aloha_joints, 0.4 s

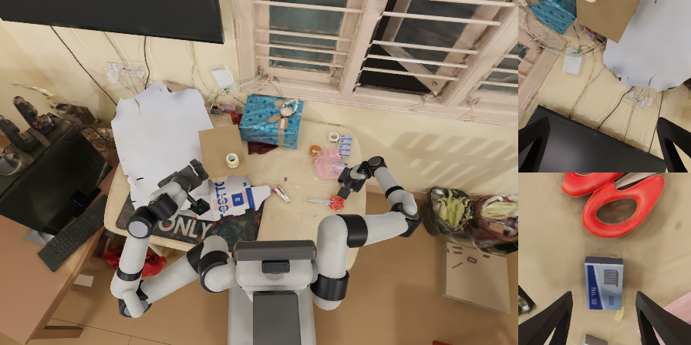R joints -39 60 -47 -78 -46 -45 -53, 418 -358 39, 0 0 -100, 57 82 0, 52. L joints 41 73 126 -140 30 -35 -92, 280 254 468, 77 2 -63, -35 85 -40, 89. Camera -153 21 1267, 47 2 -88, -1 -100 -2
[0.721, 1.274, 2.194, -2.441, 0.521, -0.610, -1.604, 0.99, -0.677, 1.055, -0.827, -1.365, -0.804, -0.790, -0.922, 0.58]

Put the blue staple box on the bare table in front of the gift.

[0.721, 1.274, 2.194, -2.441, 0.521, -0.610, -1.604, 0.99, -0.658, 1.025, -0.815, -1.337, -0.850, -0.794, -0.904, 0.60]
